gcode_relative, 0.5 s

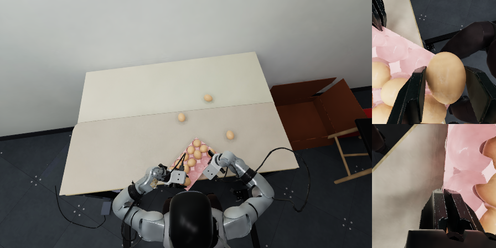R 251 -100 45, 6 33 -94, 65 71 29, 3. L 167 20 93, -15 -74 -65, -98 21 -3, 39. Camera 48 24 1025, 39 -2 -92, -4 -100 0

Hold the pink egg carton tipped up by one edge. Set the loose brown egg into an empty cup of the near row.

T1 G91 G1 X0.0 Y0.0 Z0.0 A0.0 B0.0 C0.0 S0.0
T2 G91 G1 X-4.1 Y-5.0 Z-29.8 A0.0 B0.0 C0.0 S32.0
